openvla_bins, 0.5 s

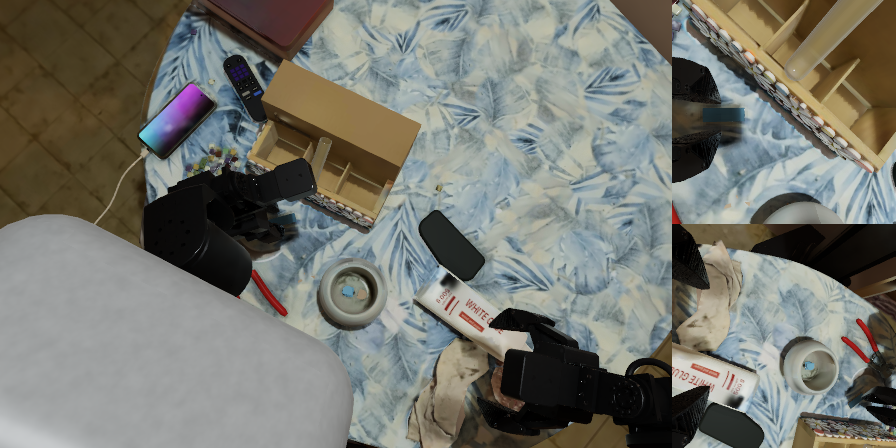R 201 189 712, -41 7 91, 21 -96 17, 92. L -102 -8 895, 26 10 96, 27 95 -17, 26. Camera 917, 0 -18 -98

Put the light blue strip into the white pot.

128 128 128 128 128 128 254 129 128 136 128 126 127 68
